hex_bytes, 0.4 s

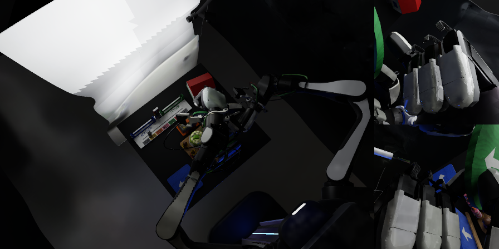R 109 1169 370, -82 56 8, 10 0 100, 6, tips 40 87 64, 43 55 69, 23 74 5, 38 72 -9, 49 71 -26. L 60 1138 377, 12 99 -2, 14 0 99, 25, tips 34 -98 74, 34 -46 75, 17 -76 7, 31 -76 -4, 42 -79 -24. Camera 1392, 0 96 28, 100 0 0

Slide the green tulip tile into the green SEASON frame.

800800800800800800FFF8008008008008008008008008008008008008008008007EB8058778207FE818B07800800800800800800800800800800800800800800800
